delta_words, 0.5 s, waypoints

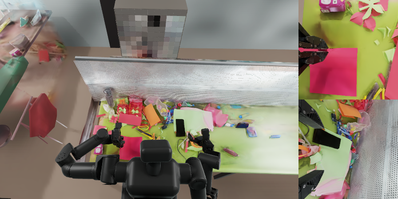R 396 1225 490, -16 60 78, 98 -2 21, 108. L -207 1315 393, -1 100 0, 100 1 4, 9. Camera 1398, 2 84 54, 100 -2 0

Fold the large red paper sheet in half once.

L right 40 up 32 away 4 tipright 1 close 9
